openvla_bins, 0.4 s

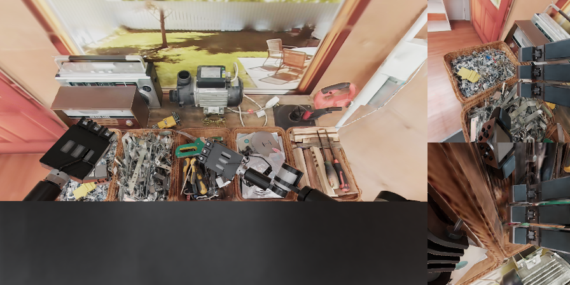R 14 84 902, 22 4 97, 40 91 -13, 17, tips -113 -70 127, -92 -90 121, -68 -108 122, -47 -128 116. L -354 64 648, -39 46 80, -34 -88 34, 41, tips -112 65 131, -107 111 130, -84 131 131, -61 150 124. Base. Head 0 63. Camera 864, 1 -45 -89

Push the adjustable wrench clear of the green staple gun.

126 129 129 128 127 128 35 129 128 128 128 128 128 128 128 128 128 128 128 128 128 128 128 128 128 90 128 128 128 128 128 128 128 128 128 128 128 128 128 128 128 128 128
